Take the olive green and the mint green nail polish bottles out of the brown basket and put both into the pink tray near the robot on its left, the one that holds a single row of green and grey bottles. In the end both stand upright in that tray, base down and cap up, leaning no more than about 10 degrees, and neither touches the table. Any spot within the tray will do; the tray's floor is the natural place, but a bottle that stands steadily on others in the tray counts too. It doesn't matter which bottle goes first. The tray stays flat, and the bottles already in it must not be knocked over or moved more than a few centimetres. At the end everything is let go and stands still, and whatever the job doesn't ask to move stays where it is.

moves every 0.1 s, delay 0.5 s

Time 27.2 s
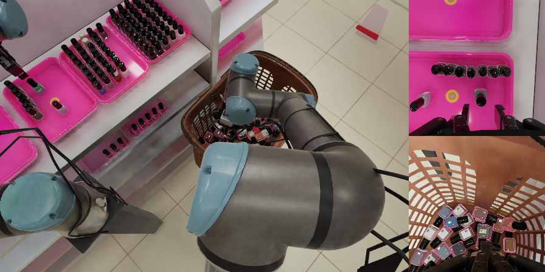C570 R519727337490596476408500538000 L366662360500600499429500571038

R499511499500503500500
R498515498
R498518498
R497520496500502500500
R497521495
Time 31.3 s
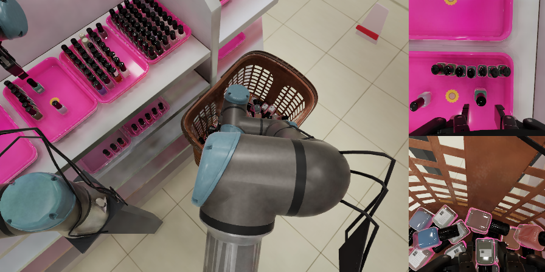C570 R515756331488596476410500544037 L366662360500600500429500571038

R500497500
R500497500
R500497500
R501494501
R501490502
R503473507 L500498500
R506457511 L500495500
R509433517 L500488500
R512414522 L500481500
R514399526501494500490 L501474499
R515390528501488500490 L503469499
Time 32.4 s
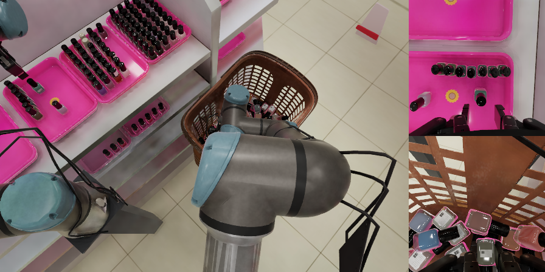C570 R515755330488596476410500544025 L366662360500600500429500571038

R513385524504475503490 L518470497
R511383521507463506490 L532473495
R506382511515452511490 L559480492499500499500
R501381503522444516490 L580487489498499498500
R496386494530440519490 L599493485495499494500
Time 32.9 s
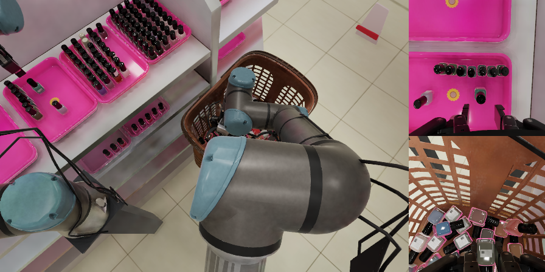C570 R518733336488596476409500542025 L367658360500600499429500571038

R491392486537438521490 L611497483492498491500
R487411479544439520490 L618499481488497487500
R484429473549441518490 L622500480486496484500
R483452470549448514490 L624500479484496482500
R482470469547455511490 L624500479483496481500
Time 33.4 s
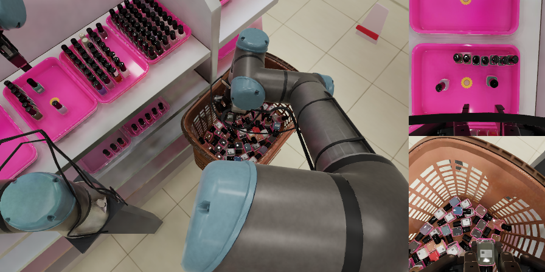C570 R520698340487598484401487498025 L382651358501600499429502571038

R486483475537467507490 L625500479482496481500
R489490481527477504490 L625499480482495481500
R494494488517486502490 L625499480482495481500
R497496493510492501490 L625499480482495480500
R499498497505496501490 L626500479482495480500
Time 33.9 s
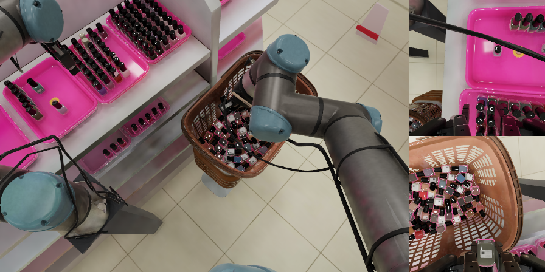C570 R516676333468593516425485436025 L418651353517598486429521567038

R500498499503498500490 L627501478482496480500
L626506476483496481500
L623512474484496482500
L605516474487497486500
L588520475489498489500
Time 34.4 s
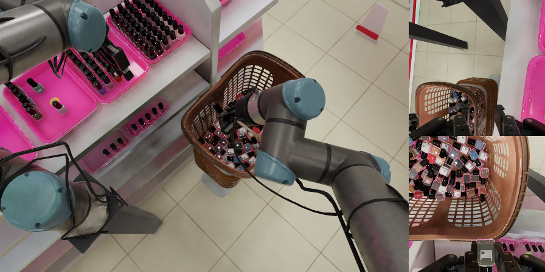C570 R513673328460587529439499421025 L455651348537588471433547557038

L561518479493499493500
L540516483495499496500
L522511489497500498500
L512507493
L505504496
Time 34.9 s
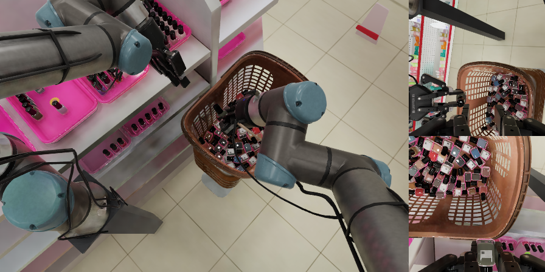C570 R513673328460587530440500420025 L491653341553574460441567546038

L502503498
L501502499
hold
hold
hold
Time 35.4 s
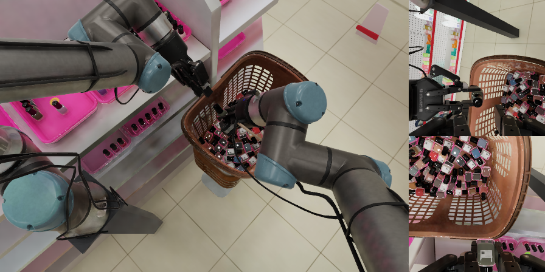C570 R513673328460587530440500420025 L501657337556571457443571543038

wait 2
L502501498
L504502497
L511510491
L518518486
L524525482
L527530480
L523526483
L517521487
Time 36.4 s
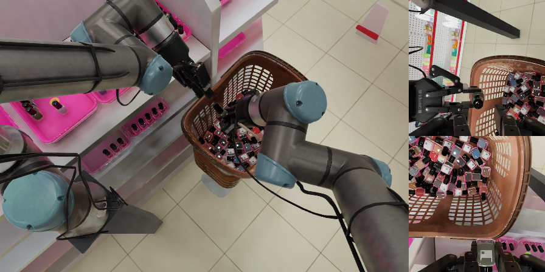C570 R513673328460587530440500420025 L502658337556571457443571542038

L511514492
L506508495
L503504498501499500462
L502502499501499500462
L501501499500500500462
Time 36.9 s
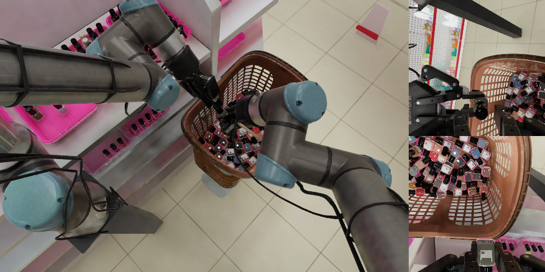C570 R513673328460587530440500420025 L509665331556571457443571542038

hold
L500501500500500500471
L500500500500500500481
L500500500500500500481
R500500500500500500514 L499499501500500500481
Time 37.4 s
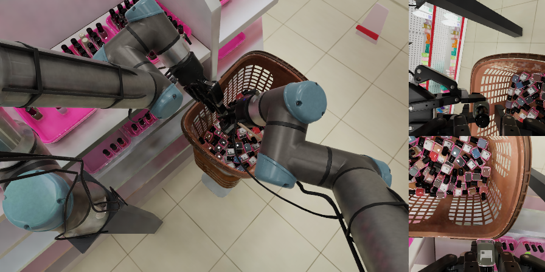C570 R513673328460587530440500420025 L510667330556571457443571542029

R500500500500500500511 L499498501
R500500500500500500511 L492490506
R500500500500500500511 L486482511
R503495498500500500509 L475468520
R505491497 L466456527
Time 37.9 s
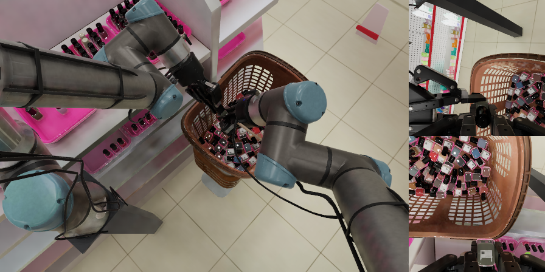C570 R513673328460587530440500420025 L510667330556571457443571542019

R510480493 L454452531
R514470490 L444451533501500500490
R518462486 L428460532504501504490
R520456484 L415470530507502507490
R521453483 L401481528511503511490
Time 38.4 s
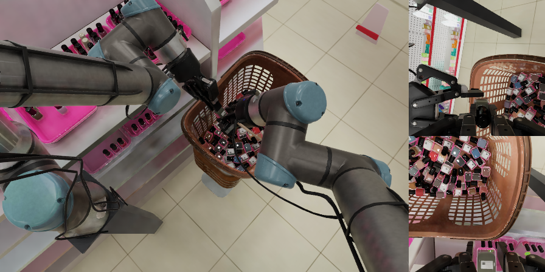C570 R513673328460587530440500420036 L506663333556571457443570542019

R522453483 L390489527514503515490
R519459486 L383494526516504517490
R516465489 L379496526517504519490
R511476492 L376497526517505520490
R507484495 L375497525517505520490
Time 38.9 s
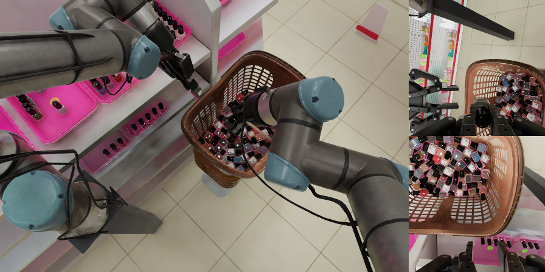C570 R518663325460587530440500420037 L487652343553575459441567545019

R504491498 L375498525518505521490
R502495499 L375498525518505521490
R501497500 L375499526518505521490
R501497500 L375500526518504521490
R501498500 L375503526517504520490
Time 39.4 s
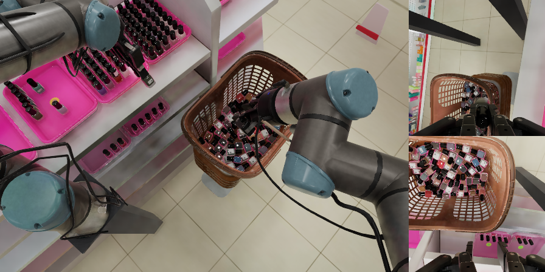C570 R522653321460587530440500420037 L451651351536589471432546557019

L375506526516504519490
L383510523513503515490
L391513521510503512490
L414512516506502508490
L434510512504501505490
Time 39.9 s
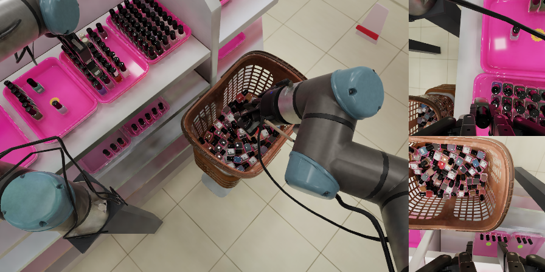C570 R523652321460587530440500420037 L414651359515598488428519567019

L457506508502500503490
L474503505
L486501502
L493500501
L496499501
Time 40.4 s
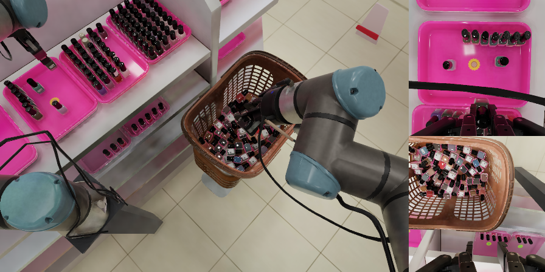C570 R523651321460587530440500420037 L383655365501600499429502571019

L497499501
L498499501
hold
hold
hold
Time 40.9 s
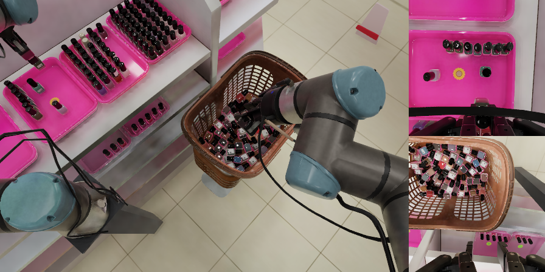C570 R523651321460587530440500420037 L377656366500600499429500570019

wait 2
L501501499
L501503499
L501510499
L501517499
L501529499
L500538499
L500545499
L500550499
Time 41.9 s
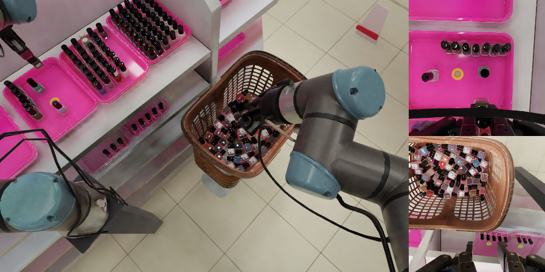C570 R523652321460587530440500420037 L376656367500600500429500570019

L500546499
L500542499
L500531499
L500522499
L500513499
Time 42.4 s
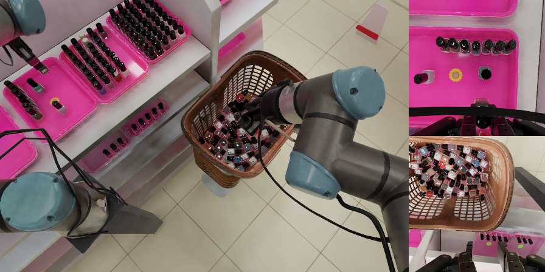C570 R523652321460587530440500420037 L376666367500600500429500570019

L500508499
L500504499
L500503499
L500502499
hold
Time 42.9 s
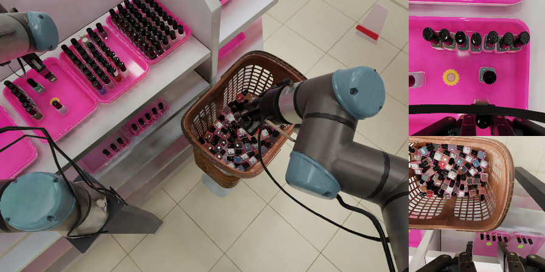C570 R523652321460587530440500420037 L376676367500600500429500570019

hold
L500500499500501500519
L500499499500501500519
L500492500500500500519
L500484500500500500519
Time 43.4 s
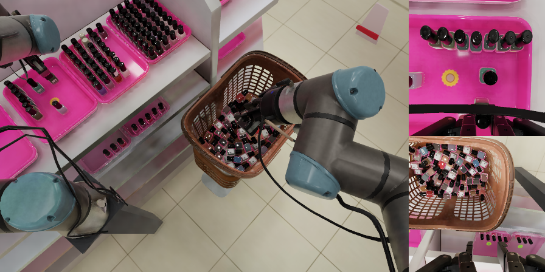C570 R523652321460587530440500420037 L376677367500600500429500570019

L500467500500500500518
L500452501
L500440501
L500432501
L500438501
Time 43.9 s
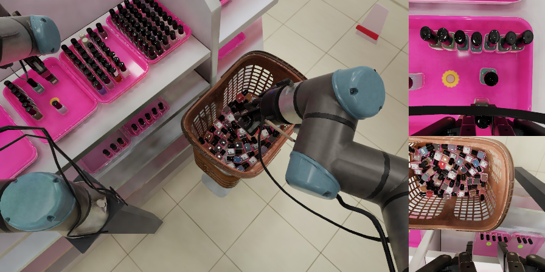C570 R523652321460587530440500420037 L376676366500600499429500571034

L500447501
L500463500
L500476500
L500486500
L500492501
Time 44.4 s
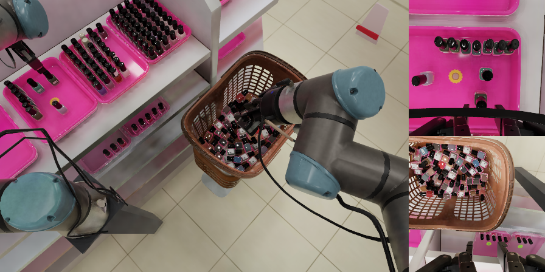C570 R523652321460587530440500420037 L376661366500600499429500571038

L500495501
L500497501
L500498501
hold
hold
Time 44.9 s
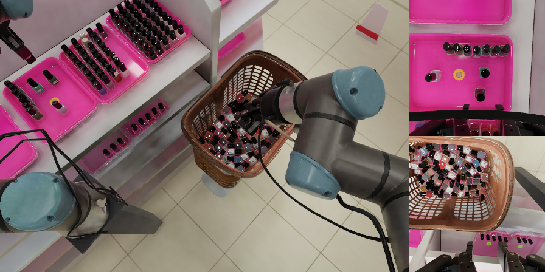C570 R523652321460587530440500420037 L376653366500600499429500571038

hold
hold
hold
hold
hold
